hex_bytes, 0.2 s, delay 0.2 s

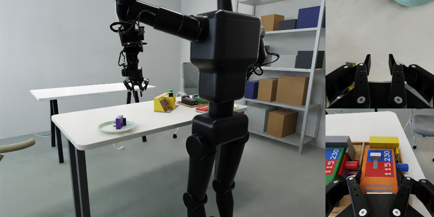R 390 333 1752, -42 58 70, 86 0 51, 69. L -138 212 1223, 4 91 40, -100 0 9, 37. Camera 369, 0 23 97, 100 0 0

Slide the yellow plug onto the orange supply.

804800805800800800AD0800800800800800800928
